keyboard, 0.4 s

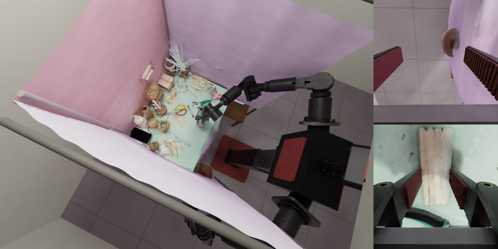R 134 1210 270, 0 100 -1, -100 0 7, 42. L 34 1052 -315, 1 100 -2, 40 1 91, 86. Camera 1232, 1 98 19, 100 -1 0

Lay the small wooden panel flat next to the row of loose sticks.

R> a2 r5 w2 e3 x11
